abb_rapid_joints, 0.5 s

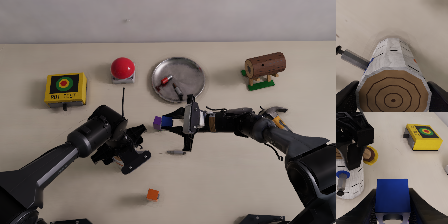R joints 14 106 -50 -81 -52 34, 306 3 152, 16 90 -39, 98 -11 16, 28. L joints -37 95 -61 -1 62 111, 233 131 115, 1 0 -100, -55 83 0, 70. Camera 1 1 876, 43 0 -90, -2 -100 0
T_ROB_R: MoveAbsJ [14.0,105.8,-50.4,-81.5,-52.0,33.9], vmax, fine, tool0;
T_ROB_R: g_MoveTo 27.8;
T_ROB_L: MoveAbsJ [-36.6,95.4,-61.1,-1.3,61.6,111.4], vmax, fine, tool0;
T_ROB_L: g_MoveTo 69.9;

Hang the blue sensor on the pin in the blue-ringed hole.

T_ROB_R: MoveAbsJ [13.2,106.9,-45.1,-89.4,-60.5,37.1], vmax, fine, tool0;
T_ROB_R: g_MoveTo 16.7;
T_ROB_L: MoveAbsJ [-36.9,95.7,-61.5,-1.8,61.5,111.7], vmax, fine, tool0;
T_ROB_L: g_MoveTo 49.5;
